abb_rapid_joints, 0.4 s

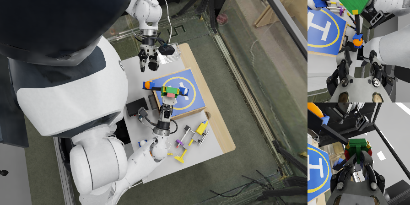R joints -109 -63 76 -106 -142 25 -49, 282 -60 338, 46 82 35, -2 -39 92, 10. L joints 21 -22 -3 -116 -11 -35 -46, 237 100 327, -28 -77 -57, -79 -15 60, 55. Camera 145 -257 1072, 8 25 -96, 95 -32 0
T_ROB_R: MoveAbsJ [-109.3,-63.2,75.8,-105.9,-141.8,25.3,-49.2], vmax, fine, tool0;
T_ROB_R: g_MoveTo 10.1;
T_ROB_L: MoveAbsJ [20.8,-22.0,-2.8,-115.9,-11.1,-35.0,-45.9], vmax, fine, tool0;
T_ROB_L: g_MoveTo 55.4;

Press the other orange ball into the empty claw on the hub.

T_ROB_R: MoveAbsJ [-113.6,-60.4,77.7,-115.8,-147.0,12.4,-38.0], vmax, fine, tool0;
T_ROB_R: g_MoveTo 0.0;
T_ROB_L: MoveAbsJ [16.5,-10.6,-5.6,-121.2,-16.3,-31.5,-50.3], vmax, fine, tool0;
T_ROB_L: g_MoveTo 56.1;
